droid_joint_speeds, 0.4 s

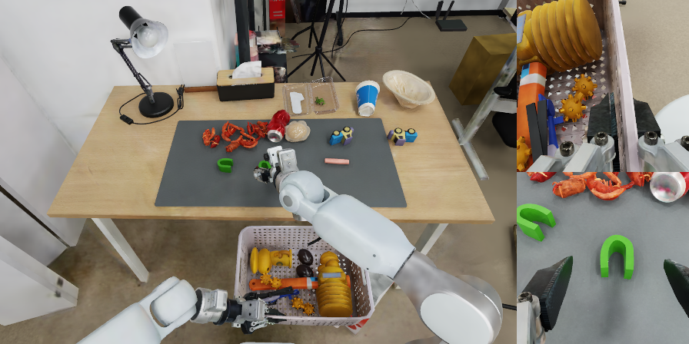R joints -89 -70 80 89 165 -27 31, 629 4 100, 76 26 -59, 32 -95 -1, 71. L joints 50 51 -46 -138 -116 1 45, 214 -29 -18, 4 -82 -57, -99 3 -10, 4. Camera -3 -14 863, 62 5 -78, 2 -100 -5

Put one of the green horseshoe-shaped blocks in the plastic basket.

[-0.18, 0.06, 0.22, -0.07, -0.10, -0.06, 0.20, 0.27, 0.00, 0.00, 0.00, 0.00, 0.00, 0.00, 0.00, 1.00]
